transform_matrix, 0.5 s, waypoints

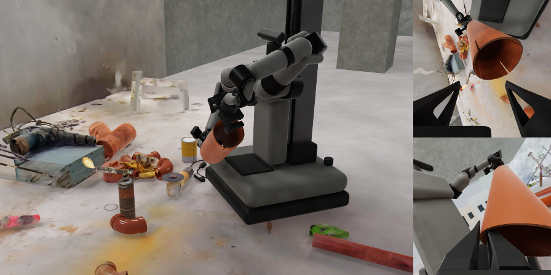R 195 -49 296, -14 86 49, 71 43 -56, 11. L 329 277 498, 3 -66 -75, -25 72 -65, 89. Camera 891 1625 974, -33 -88 -34, -94 35 0
right matrix: 0.689 0.711 -0.141 0.195 -0.269 0.432 0.861 -0.049 0.673 -0.555 0.489 0.296; gripper: 0.011
left matrix: -0.967 -0.253 0.032 0.329 -0.210 0.718 -0.663 0.277 0.145 -0.648 -0.748 0.498; gripper: 0.089

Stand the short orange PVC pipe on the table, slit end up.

right matrix: 0.690 0.709 -0.144 0.195 -0.268 0.435 0.860 -0.049 0.672 -0.555 0.490 0.296; gripper: 0.000
left matrix: -0.920 -0.328 0.217 0.310 -0.382 0.614 -0.690 0.329 0.093 -0.718 -0.690 0.510; gripper: 0.090
